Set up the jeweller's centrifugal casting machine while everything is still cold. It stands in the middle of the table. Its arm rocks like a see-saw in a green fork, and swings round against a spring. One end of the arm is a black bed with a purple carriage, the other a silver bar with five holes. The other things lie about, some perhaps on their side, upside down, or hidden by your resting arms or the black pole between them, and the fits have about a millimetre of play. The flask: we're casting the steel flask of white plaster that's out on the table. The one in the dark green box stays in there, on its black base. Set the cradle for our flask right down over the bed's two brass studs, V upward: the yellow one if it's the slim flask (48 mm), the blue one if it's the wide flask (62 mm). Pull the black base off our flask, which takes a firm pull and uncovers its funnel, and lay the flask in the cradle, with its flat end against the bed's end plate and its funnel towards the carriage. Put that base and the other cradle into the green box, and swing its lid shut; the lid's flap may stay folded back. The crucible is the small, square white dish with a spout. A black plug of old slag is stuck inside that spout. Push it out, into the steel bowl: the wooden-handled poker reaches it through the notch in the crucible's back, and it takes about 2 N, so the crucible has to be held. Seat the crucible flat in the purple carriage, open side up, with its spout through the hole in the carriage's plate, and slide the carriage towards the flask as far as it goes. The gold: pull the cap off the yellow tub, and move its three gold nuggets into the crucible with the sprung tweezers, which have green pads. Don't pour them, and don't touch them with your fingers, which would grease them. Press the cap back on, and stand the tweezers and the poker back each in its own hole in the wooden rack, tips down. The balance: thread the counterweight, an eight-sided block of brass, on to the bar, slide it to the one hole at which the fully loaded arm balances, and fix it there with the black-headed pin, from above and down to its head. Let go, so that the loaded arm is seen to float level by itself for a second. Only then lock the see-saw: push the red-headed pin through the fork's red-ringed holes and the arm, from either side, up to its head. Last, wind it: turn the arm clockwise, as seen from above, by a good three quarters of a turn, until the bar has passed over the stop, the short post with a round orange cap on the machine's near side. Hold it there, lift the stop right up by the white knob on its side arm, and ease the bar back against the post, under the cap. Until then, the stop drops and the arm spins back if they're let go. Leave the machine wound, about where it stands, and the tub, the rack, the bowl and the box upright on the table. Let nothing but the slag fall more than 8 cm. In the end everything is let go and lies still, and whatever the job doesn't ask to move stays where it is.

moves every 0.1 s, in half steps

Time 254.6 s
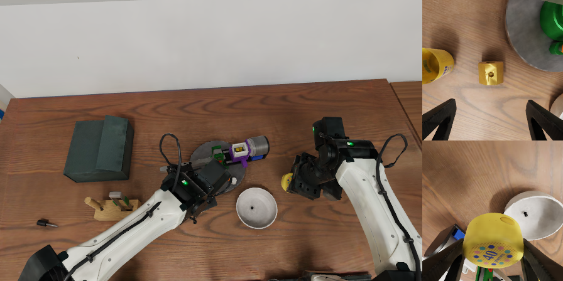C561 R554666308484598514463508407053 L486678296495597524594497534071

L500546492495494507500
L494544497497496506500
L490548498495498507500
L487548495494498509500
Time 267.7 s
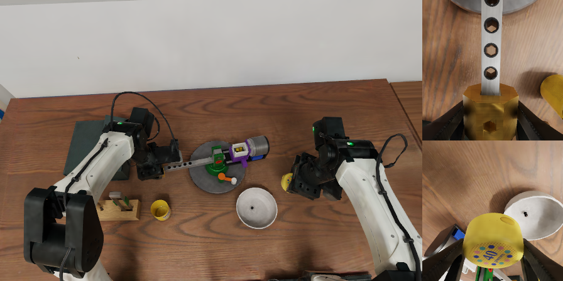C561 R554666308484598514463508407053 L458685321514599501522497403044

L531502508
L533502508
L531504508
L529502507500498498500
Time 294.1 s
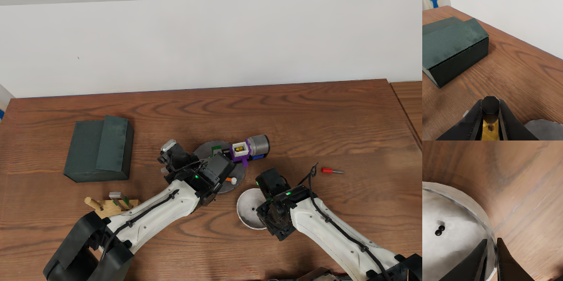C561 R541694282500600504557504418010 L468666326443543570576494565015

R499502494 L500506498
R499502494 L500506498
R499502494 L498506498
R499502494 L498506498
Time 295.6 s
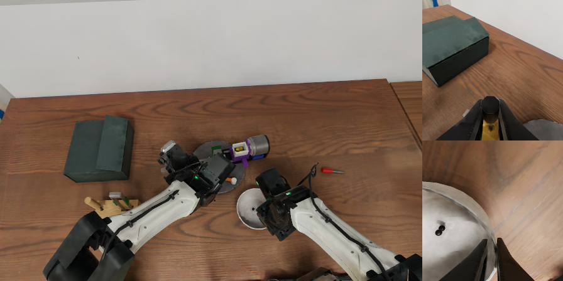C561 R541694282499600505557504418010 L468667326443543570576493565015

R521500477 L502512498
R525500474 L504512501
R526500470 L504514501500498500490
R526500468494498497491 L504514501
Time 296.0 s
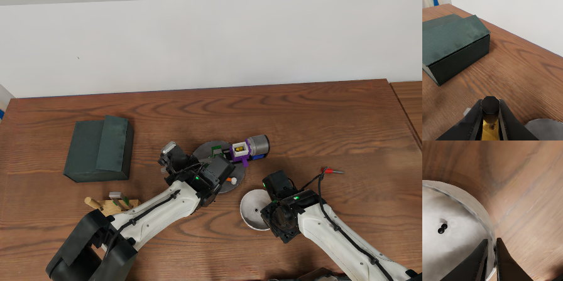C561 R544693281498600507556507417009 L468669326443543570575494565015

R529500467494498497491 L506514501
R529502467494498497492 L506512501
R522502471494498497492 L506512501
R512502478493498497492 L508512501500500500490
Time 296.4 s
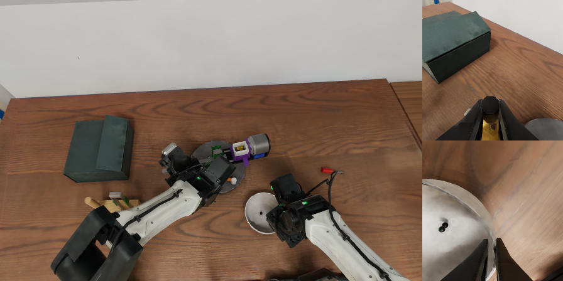C561 R547693279498600507556507417009 L468671326442543569575494566015

R508504481493498497492 L508512501
R507504483493498497492 L508514501
R508504481493498497492 L508512501
R508504481493498497492 L510512502
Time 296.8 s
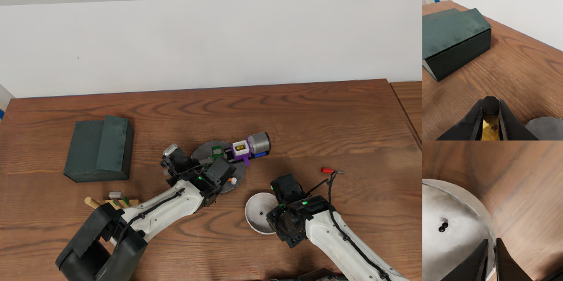C561 R547693278498600507556507417009 L468673326442543569575495566015

R507504483494498497492 L508514501500498500490
R507504487494498497492 L508516500
R506504489 L510518502
R506504489 L514522503
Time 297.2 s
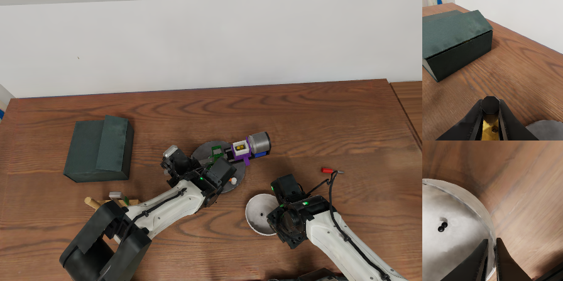C561 R547693278498600506556506418009 L468674326440541569573494568015

R504504491 L512522502
R504504491 L514522501493502497490
R503504493 L514522501493504497490
R503504493 L516522501493504495490
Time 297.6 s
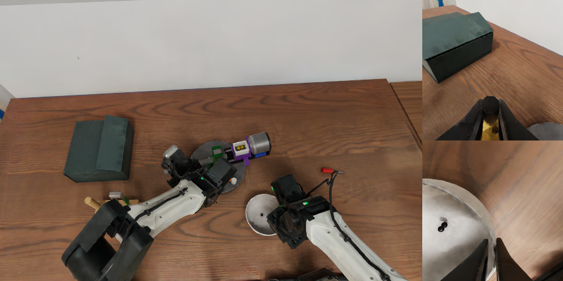C561 R547693278498600506556506418009 L468674327439539569573494568015

R503504493 L514522501491504496490
R503504493 L514522501491504494490
R503504493 L514522499491504494490
R503504493 L513520498493504495490
R503504493 L513520498493504495490
R503504493 L513516498493504495490
R503504493 L513512498493504495490
R503504493 L513508498493506495490
R503504493 L513504498493506495490
R503504493 L513500498493506495490
R503504493 L513496498495506495490
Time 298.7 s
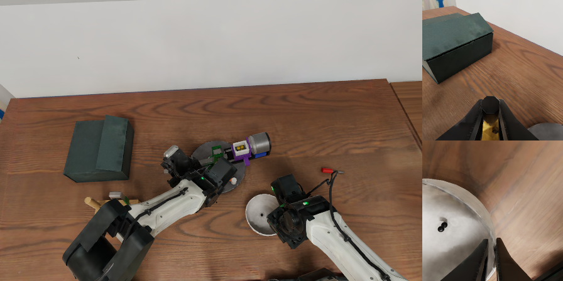C561 R547693277498600506556506418009 L468674327439539569573494568015

R503504493 L514494501495506493490
R503504493 L514490501495506493490
R503504493 L514488501495506493490
R503504493 L514484501498506491490
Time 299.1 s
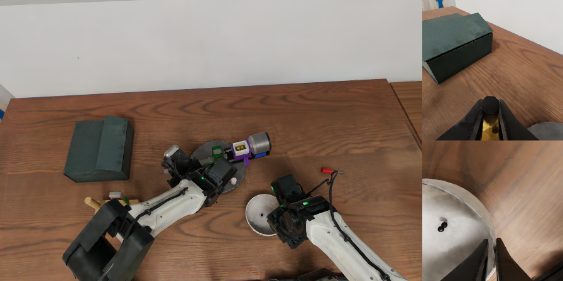C561 R547693277498600505556505418009 L468674327439539569573495568015

R503504493 L514484501498506491490
R503504493 L514486501498506491490
R503504493 L514486501500506490490
R503504493 L514486501500506490490
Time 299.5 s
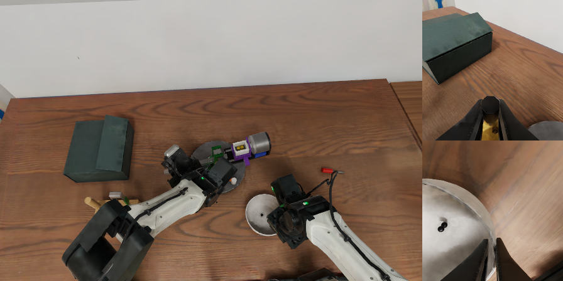C561 R547693277498600505556505418009 L468674327440540569574496567015

R503504493 L512486500500504492490
R503504493 L510488500500504492490
R503504493 L508488501
R503504493 L506488501
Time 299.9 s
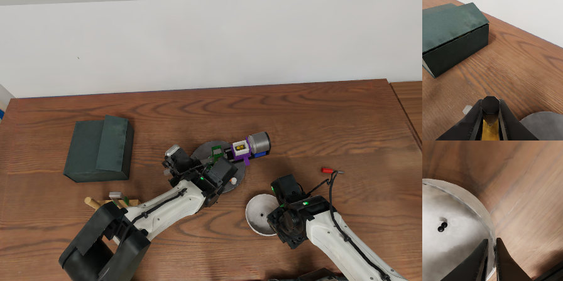C561 R547693277498600505556505418009 L470674326443545569575495565015

R503504493 L498482502506498501490
R503504493 L498482502506498501490
R503504493 L500484502506498501490
R503504493 L499486504506498501490
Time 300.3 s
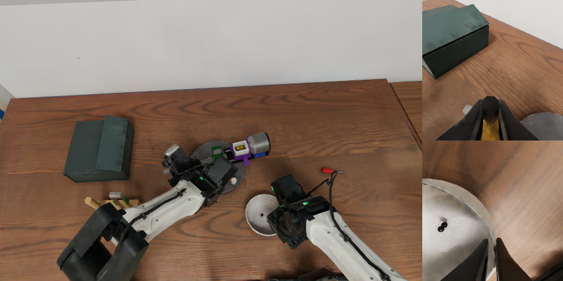C561 R547693277498600505556505418009 L470673326443545569575495565015

R503504493 L499490504
R503504493 L499490504
R503504493 L500492502
R503504493 L500492502
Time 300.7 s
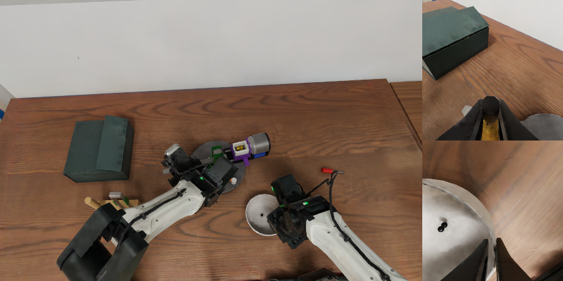C561 R547693277498600505556505418009 L470673326443544569575494565015

R503504493 L500494502
R503504493
R503504493
R503504493
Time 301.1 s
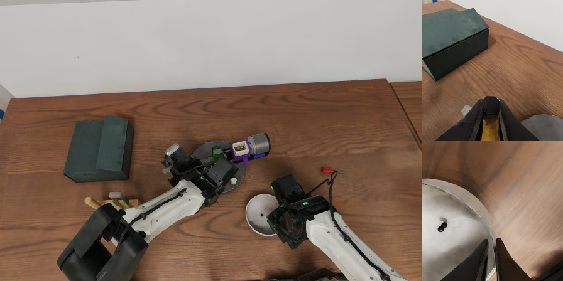C561 R547693277498600505556505418009 L470672327443543570575494566015

R503502496498500500526
R500500500500500500526
R497496507504500501518
R492490523509500504500
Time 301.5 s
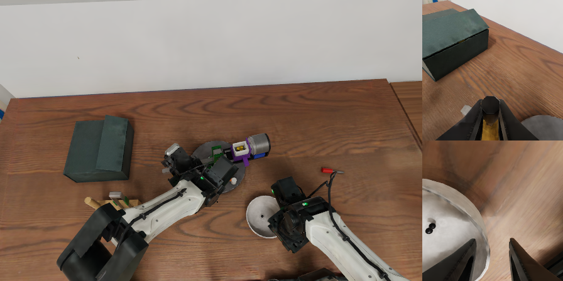C561 R548694274500600501557501418033 L470672327443543570575494566015

R491474529519500506500
R487458534529500509500
R487434536536500513500
R488420532538500513500
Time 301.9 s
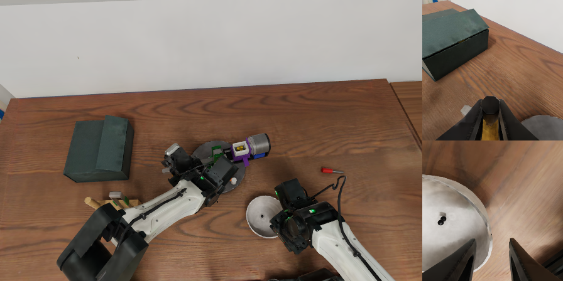C561 R548689274497600509557508418033 L470672327443543570575494566015

R501422551532510504509
R512424578529518497509
R526434599523528488500
R538446603515534483500
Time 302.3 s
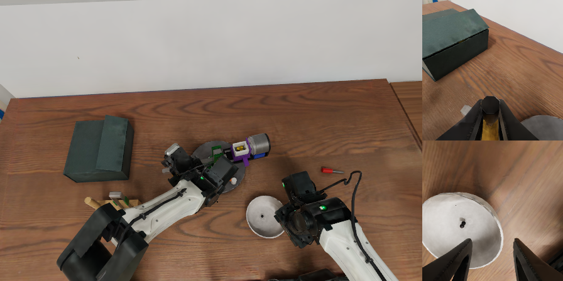C561 R552683281502599514551511415041 L470672327443543570575494566015

R530458587515530485500
R534462590515530483500 L500504500
R539462597518532481500 L500508500
R536462598517530483500 L500508500
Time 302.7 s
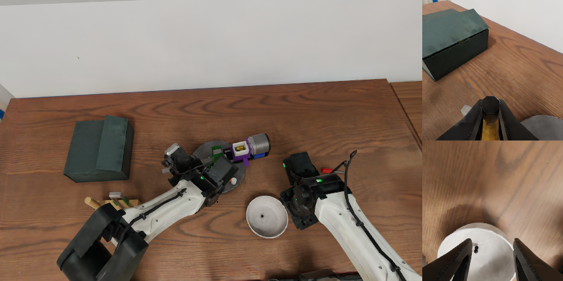C561 R558681290515598510540504408041 L470672327443543570575494566015

R540464601518530481500 L502510500
R541466605518532481500 L502514500
R543468608518532479500 L502516500
R547472608520532479500 L502518500
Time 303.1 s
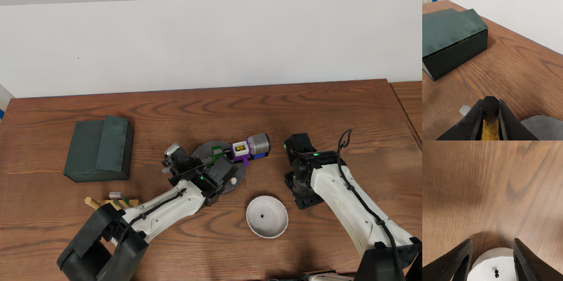C561 R564681302526596507528499404041 L470672327443543570575493566015

R551476609521532477500 L500522500
R553478606519532477500 L500524500
R558482602519532475500 L500528498495500503490
R563486599519532475500 L498530498495498505490
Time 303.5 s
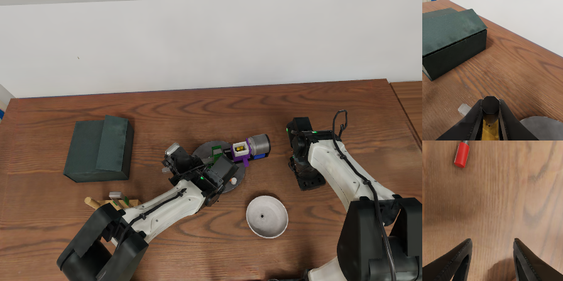C561 R572683314538593502515497401041 L470672327443543571575491566015

R564488595519532475500 L498534498493498505490
R563494589519530475500 L500536498493500505490
R558494580519526477500 L500538498493500507490
R552494571520522479500 L500538498493500507490
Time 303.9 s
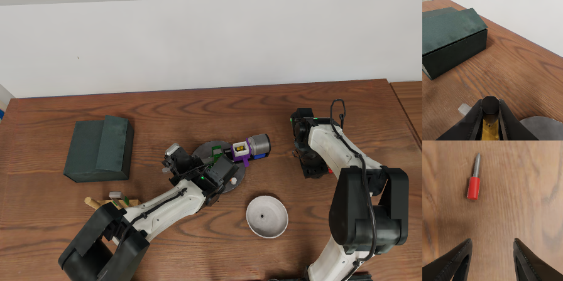C561 R581687323548588496502495400041 L470672327443543570574491566015

R545490565519518483500 L500540498493500507490
R536492558521514488500 L501538496493500505490
R529496550520510490500 L501536496493500505490
R522496545520508493500 L501534496493500505490
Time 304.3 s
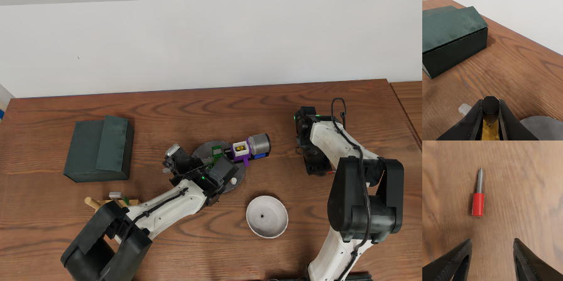C561 R586689326552585494497495400041 L470673327443543570574491566015

R519496542520506493500 L500536498493500507490
R517498540517506495500 L500536498493500507490
R516500536517504495500 L500536498493500507490
R516502534515504495500 L501534496493500507490
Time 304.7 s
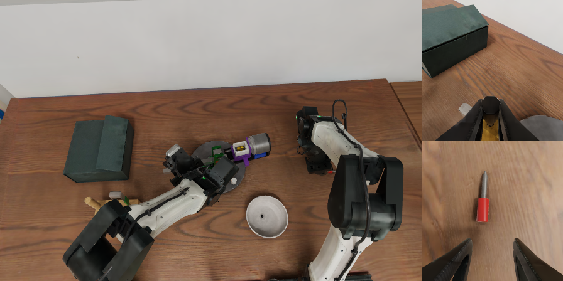C561 R588691328552585496495498400041 L470674327442543570574491567015

R515500529513504496500 L501532496493500505490
R512500525511502496500 L501530496495500505490
R507498526511502496500 L501530496495502507490
R505494525511502496500 L501530496493502507490
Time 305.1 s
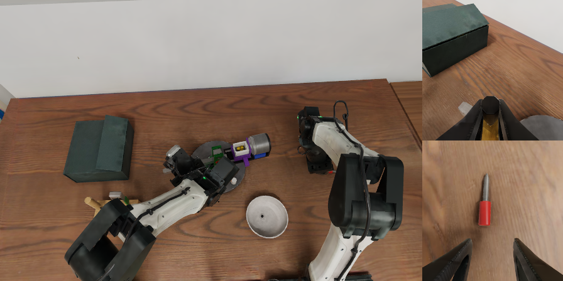C561 R589692328553585496494499400041 L471675328442543570574491567015

R506494523511502496500 L499526496493502505490
R505494525511502496500 L499518496495500505490
R505492525511502496500 L496514497
R504494521509502498500 L496514497
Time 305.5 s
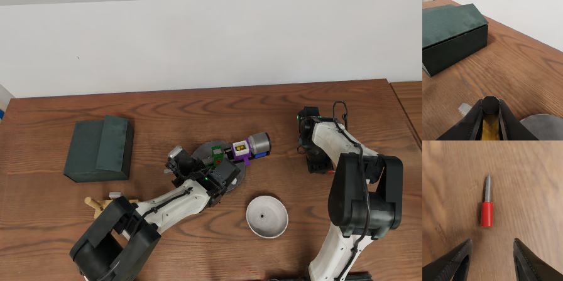C561 R589692329553584497494500400041 L471676328441541570574493567015

R503492519509502498500 L496514497
R501490516508500500500 L496514497494500499490
R501490514506502499500 L496512497494500499490
R500492510 L496512497494502499490
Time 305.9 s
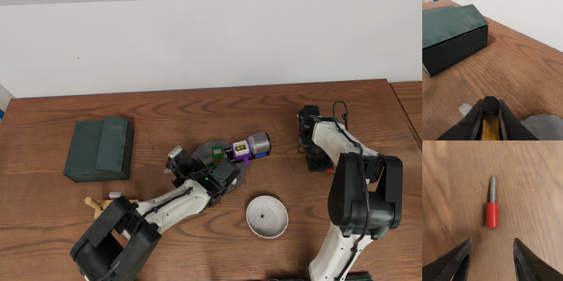C561 R590691331554584499494502400041 L471676328441541570574493567015

R499494506 L498512498
L499512496
L499512496
L497510495
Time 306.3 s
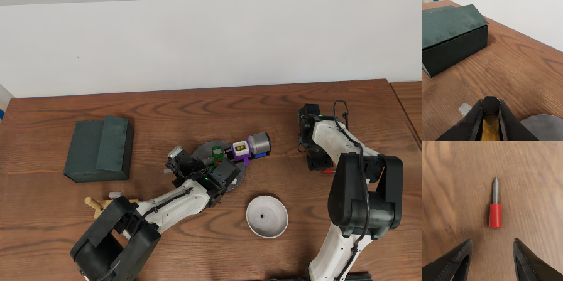C561 R590691331554584499493504400041 L471676328441541570574493567015

R509520498 L497510495
R517538497 L497510495
R518542491 L497510493
R519548477489500502494 L495510493494500499490
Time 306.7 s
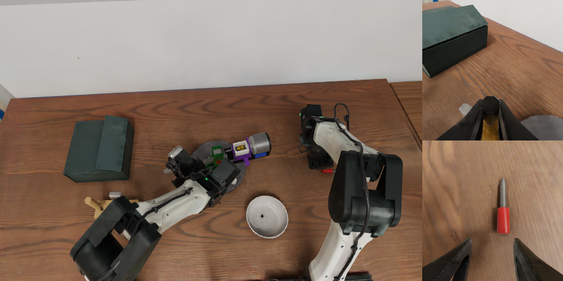C561 R592694333555584502491508401040 L471676328441541570574493567015

R517546477489498502494 L495510493
R517542477491498502500 L495508493
R511536476489496502500 L497508495
R506532477489496502500 L495508495
